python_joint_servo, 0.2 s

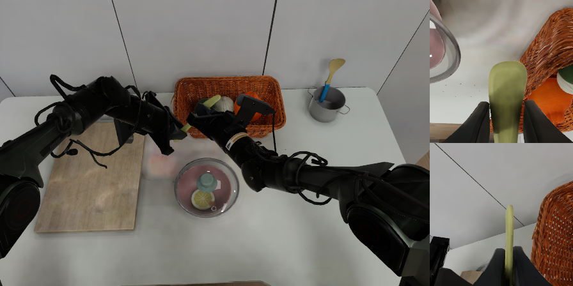R joints 36 113 -61 8 -38 36, 466 -8 203, 86 48 -19, 24 -70 -67, 4. L joints -17 119 -95 -35 50 -104, 447 52 146, 20 -56 -81, 96 27 5, 22. Camera 11 -11 750, 55 -3 -84, -5 -100 0
right.servo_j([0.629, 1.970, -1.058, 0.147, -0.660, 0.627])
right.gripper.move(0.004)
left.servo_j([-0.292, 2.080, -1.650, -0.606, 0.866, -1.810])
left.gripper.move(0.022)

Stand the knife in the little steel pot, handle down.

right.gripper.move(0.000)
left.gripper.move(0.017)
